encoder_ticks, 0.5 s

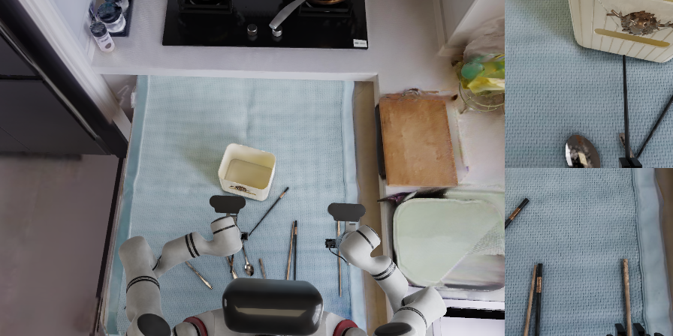R joints 21 107 -108 -112 -152 -106 221, 280 -211 89, 17 0 -98, 0 -100 0, 13. L joints -43 -108 129 95 144 92 -245, 299 105 67, 17 0 -99, -4 -100 0, 5. Camera 37 22 1385, 35 2 -94, 3 -100 -1
2282,3263,815,772,324,842,4568,13,1558,820,3515,3135,3689,3097,-740,5

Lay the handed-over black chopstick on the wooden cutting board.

2181,3179,802,703,421,1027,4325,26,1477,864,3572,3127,3562,2999,-388,0
